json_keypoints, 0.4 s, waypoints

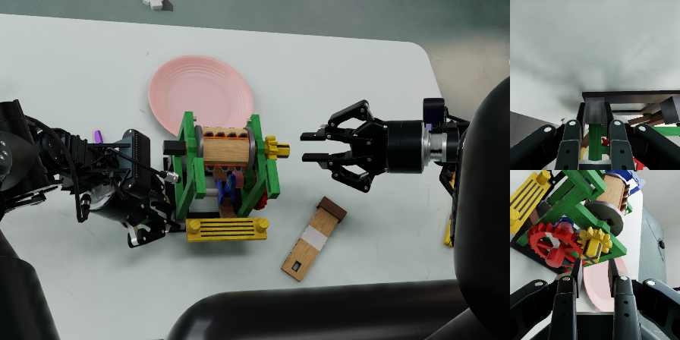R 374 -130 182, 29 81 -52, 68 21 70, 30. L 331 60 27, -5 -71 -70, 100 -7 1, 25. Camera 3 203 857, 42 -30 -85, -15 -95 27
{"right": {"points": [340.1, -227.0, 243.6, 357.4, -135.3, 164.2, 391.5, -124.9, 199.3]}, "left": {"points": [337.0, 145.3, 111.4, 353.8, 58.7, 27.1, 309.2, 61.9, 26.8]}}

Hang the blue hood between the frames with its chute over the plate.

{"right": {"points": [340.1, -227.2, 243.5, 357.8, -135.4, 164.3, 391.6, -125.2, 199.2]}, "left": {"points": [337.3, 145.1, 111.3, 363.0, 57.7, 27.2, 301.2, 62.1, 26.5]}}
